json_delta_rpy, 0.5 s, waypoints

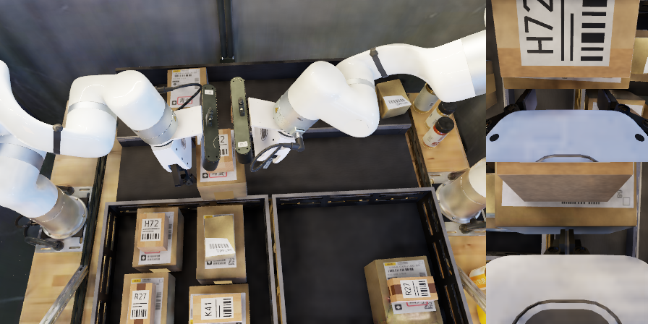R 54 28 231, -3 42 -91, 100 4 -1, 0. L 46 169 223, 1 -22 -98, -100 -5 0, 82. Camera -321 50 988, 43 0 -90, -4 -100 -2

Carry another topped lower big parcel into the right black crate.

{"right": {"position": {"x": -62.5, "y": -67.8, "z": 10.0}, "rotation": {"roll": -2.7, "pitch": -0.5, "yaw": 0.2}}, "left": {"position": {"x": -62.9, "y": -77.8, "z": 0.0}, "rotation": {"roll": -4.3, "pitch": -0.7, "yaw": -1.1}, "grip": 0.92}}
